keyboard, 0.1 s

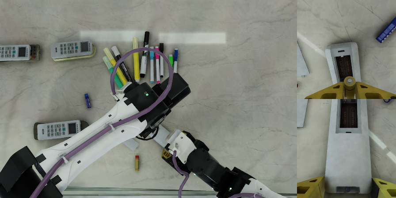R 57 834 34, -57 67 47, 64 0 77, 44. L -12 777 99, -1 100 4, 72 -1 69, 9. Camera 847, -1 98 20, 100 1 0

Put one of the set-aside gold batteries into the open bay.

R> x10 L> a3 f7 s2 j1 x5
